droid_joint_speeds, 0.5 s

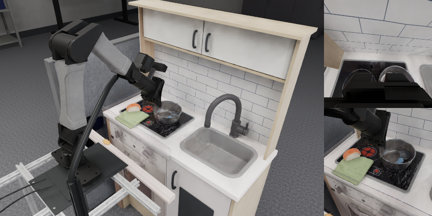R joints 7 100 50 5 10 0, 412 25 110, 72 -8 -69, 1 -99 12, 4. Camera -245 -619 682, 61 58 -54, 69 -73 0

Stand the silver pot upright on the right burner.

[0.00, -0.01, 0.00, -0.01, 0.01, 0.00, 0.65]
